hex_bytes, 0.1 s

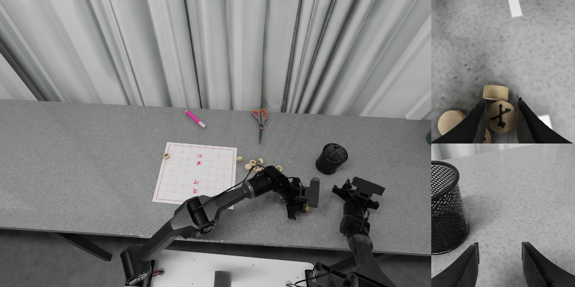R 501 826 387, 39 43 81, 90 0 -44, 38. L 314 862 323, 59 80 -8, -26 10 -96, 25. Camera 905, 0 82 57, 100 0 0

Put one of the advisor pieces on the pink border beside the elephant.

800800800800800800A2581E7F77D9800800800D31
